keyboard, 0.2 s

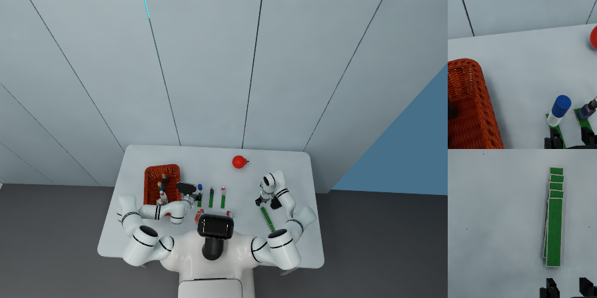R 225 1400 508, -1 100 2, -90 0 -43, 35. L -142 1354 538, 14 80 58, 98 -2 -20, 35. Camera 1470, 1 85 52, 100 -1 0

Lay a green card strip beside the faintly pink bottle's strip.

R> d5 f1 s2 k1 e1 L> a49 r11 s2 k2 q2 x1
